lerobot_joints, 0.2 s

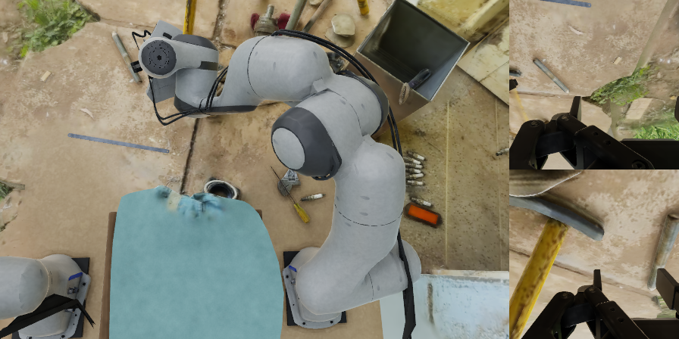R joints 14 40 25 -99 -69 157 65, 622 99 114, 52 18 -83, -38 93 -4, 56. L joints 1 -63 7 -161 4 126 5, 348 411 388, 48 0 -88, 2 100 1, 88. Camera 27 -78 1029, 27 -11 -96, -3 -99 11
{"right_j1.pos": 13.7, "right_j2.pos": 39.9, "right_j3.pos": 24.9, "right_j4.pos": -98.6, "right_j5.pos": -68.8, "right_j6.pos": 156.6, "right_j7.pos": 64.9, "right_grip.pos": 64, "left_j1.pos": 1.4, "left_j2.pos": -63.4, "left_j3.pos": 7.3, "left_j4.pos": -161.0, "left_j5.pos": 3.7, "left_j6.pos": 126.4, "left_j7.pos": 5.2, "left_grip.pos": 100}

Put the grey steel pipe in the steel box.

{"right_j1.pos": 16.2, "right_j2.pos": 48.1, "right_j3.pos": 24.9, "right_j4.pos": -88.7, "right_j5.pos": -67.9, "right_j6.pos": 154.5, "right_j7.pos": 60.8, "right_grip.pos": 64, "left_j1.pos": 1.4, "left_j2.pos": -63.4, "left_j3.pos": 7.3, "left_j4.pos": -161.0, "left_j5.pos": 3.7, "left_j6.pos": 126.4, "left_j7.pos": 5.2, "left_grip.pos": 100}
